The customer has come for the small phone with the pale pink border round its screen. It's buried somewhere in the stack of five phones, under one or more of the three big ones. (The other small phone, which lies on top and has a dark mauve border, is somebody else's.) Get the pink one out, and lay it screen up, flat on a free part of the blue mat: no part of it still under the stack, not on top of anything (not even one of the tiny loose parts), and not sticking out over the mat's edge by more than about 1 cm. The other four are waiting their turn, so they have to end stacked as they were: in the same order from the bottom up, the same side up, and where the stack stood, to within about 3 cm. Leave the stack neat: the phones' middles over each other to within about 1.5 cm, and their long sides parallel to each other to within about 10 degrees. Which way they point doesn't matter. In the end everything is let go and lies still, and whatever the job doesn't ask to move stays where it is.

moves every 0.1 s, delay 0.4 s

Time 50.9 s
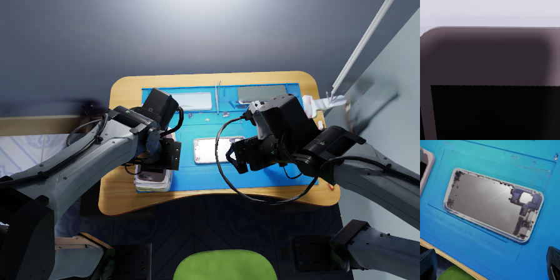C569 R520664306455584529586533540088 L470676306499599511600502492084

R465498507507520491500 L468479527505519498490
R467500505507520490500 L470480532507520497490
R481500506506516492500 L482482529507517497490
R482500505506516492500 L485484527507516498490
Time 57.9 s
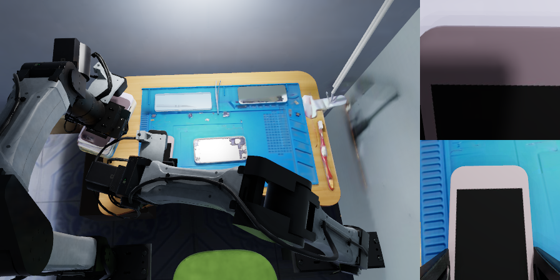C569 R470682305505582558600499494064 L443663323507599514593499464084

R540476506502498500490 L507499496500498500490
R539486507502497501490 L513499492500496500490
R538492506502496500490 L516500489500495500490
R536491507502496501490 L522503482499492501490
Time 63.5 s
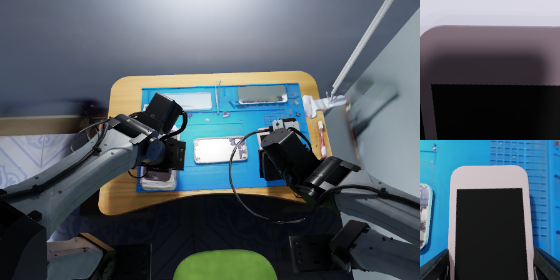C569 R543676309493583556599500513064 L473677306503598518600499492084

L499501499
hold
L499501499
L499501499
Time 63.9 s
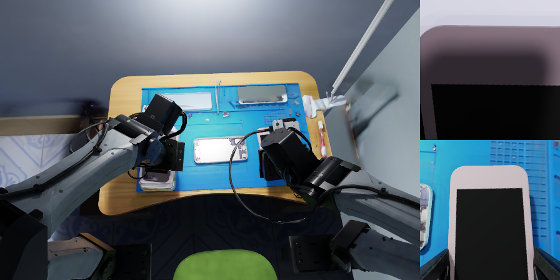C569 R543676309493583556599499513064 L473677306501598518600500493084

hold
R500507501 L497507498499500501490
R500513502 L496513497498500502490
R501517501 L497516497
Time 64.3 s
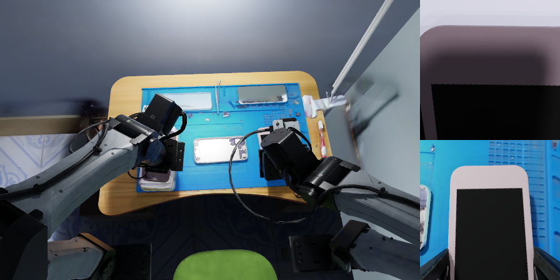C569 R543676309494583556599499513064 L473677306501598518600500493084

R502518500 L498516499
R500514500 L500511501
R499510501 L501508503
R499507500 L501505503
R500506499 L501505502
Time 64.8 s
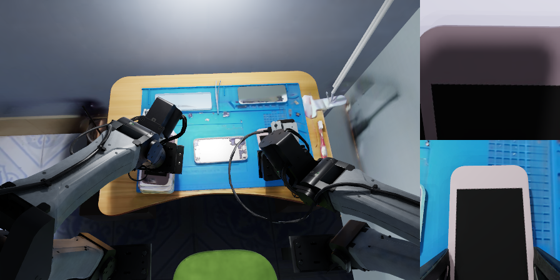C569 R543679309494583556599498513064 L471681304499599515600502493084

R501505499 L501505502
R501505498 L501506502
R502505498500501500523 L501506502501500499515
R502505497499501499523 L501506502501500499515
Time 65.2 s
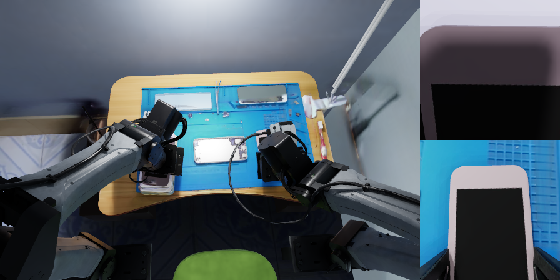C569 R543682310494582557599499513064 L471683304499599515600502493084

R503505497499501499521 L501505503501500499514
R504506495 L502507498
R503506494 L499508493497501501500
R503506494 L498508490496501501500
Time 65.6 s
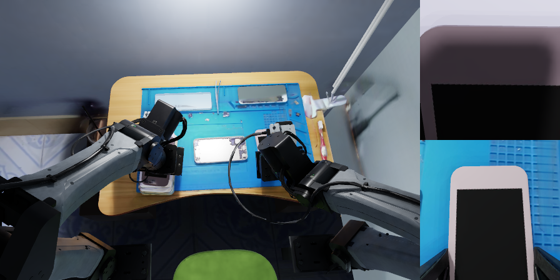C569 R543682311493581558599499512075 L471683305499599516600502493090

R503506494 L497509489495501502500
R503497494 L496500488495501502500
R503488494 L496490488495500502500
R503467494 L497470489495500502500
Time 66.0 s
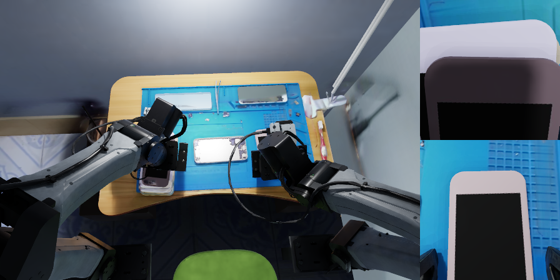C569 R543682311494581559599499512086 L472682308501598521600500493097

R502449495 L498450491496500501500
R509444485497500499500 L494441482496501501500
R518451471494500497500 L487445468494501502500
R526467460492500494500 L480459454491501504500
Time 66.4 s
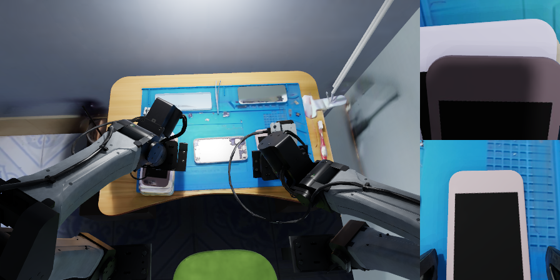C569 R543680311494581558599498512086 L472681307501598520600501493097

R528477456490500494500 L478469450489501504500
R523491466491501494500 L483484460490500504500
R517501476492501494500 L489495472491500504500
R511507485493501495500 L495502481492500503500
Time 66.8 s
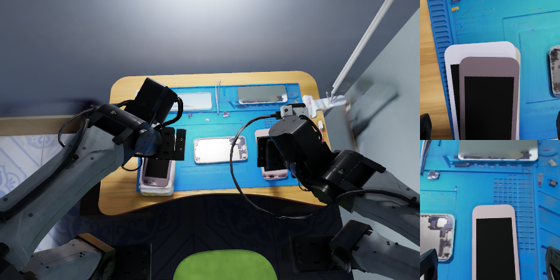C569 R542659311490577563599503512086 L472661308504596526600498493097

R507506489494501497500 L497503487493500502500
R505504492495501498500 L498502490495500502500
R504503493496501498500 L499502491495500501500
R503502494497500499500 L499502491495500501500
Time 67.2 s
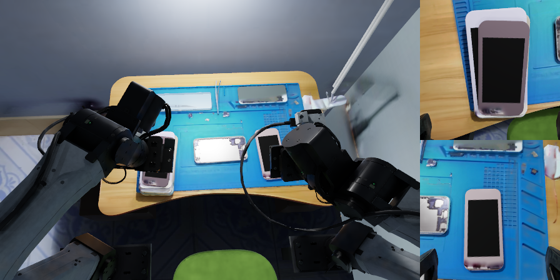C569 R547653304492579560599500512086 L468655299501598522600500493097

R503501494497500499500 L499502491496501501500
R502501494 L500502491496501501500
R502501494 L500502492496501501500
R502501494 L499502492496500501500
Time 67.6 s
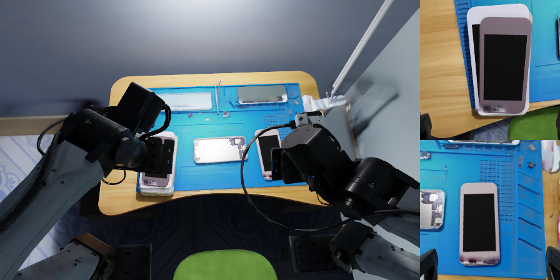C569 R548654303494581559599499512086 L467655299501598521600501493097

R502501494 L499502492496500501500
R502501494 L500502492496501501500
R502501495 L500502492496501501500
R501500497 L499502492496500501500
R500500498 L500502492496500501500
L499502492496500501500
L500502492496501501500
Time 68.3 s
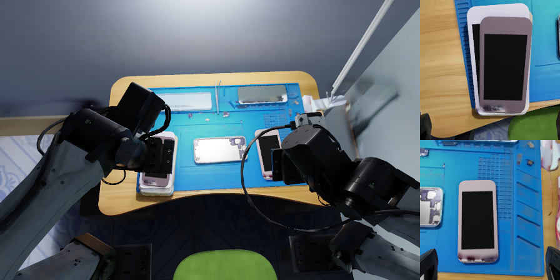C569 R548654302495581558599498512086 L467655299501598521600501493097

L500502492496501501500
L500502492496501501500
L500502492496501501500
L500502492496501501500
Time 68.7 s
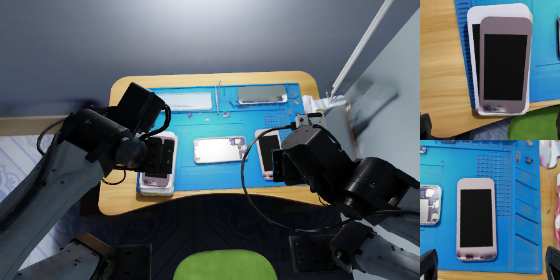C569 R549654302495582557599497512086 L467655299501598521600501493097

L500502492496500501500
L500501494497500501500
L500501496
hold
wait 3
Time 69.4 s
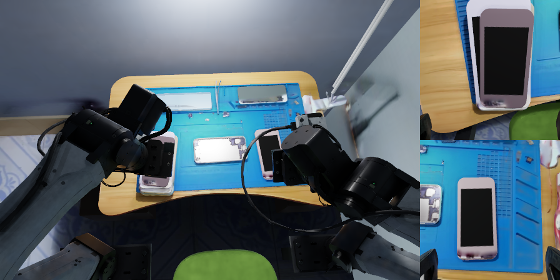C569 R549654301495582557599498512086 L467655297500598519600502493097

hold
hold
hold
hold
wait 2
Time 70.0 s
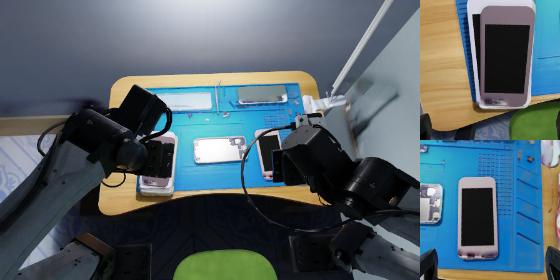C569 R549654301495582557599498512086 L467655297499598518600502493097

hold
hold
hold
hold
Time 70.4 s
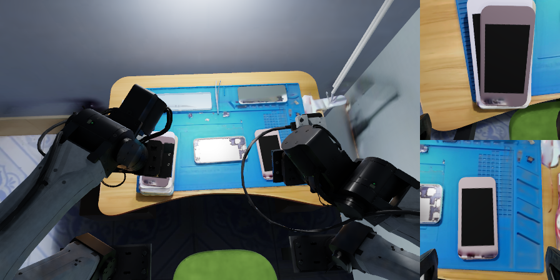C569 R549654301495582557599498512086 L467655297499598518600502493097

done
